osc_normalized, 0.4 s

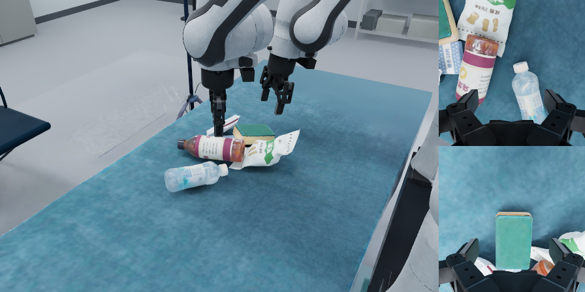R 469 -178 114, 12 13 -98, -76 65 -1, 85. L 516 53 156, 0 0 -100, -54 84 0, 80. Camera 123 743 621, 41 -72 -55, -87 -49 0

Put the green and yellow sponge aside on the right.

[-0.003, -0.001, 0.003, 0.001, -0.002, 0.000, -1.00, 0.212, -0.213, -0.131, -0.002, -0.011, -0.275, -0.88]
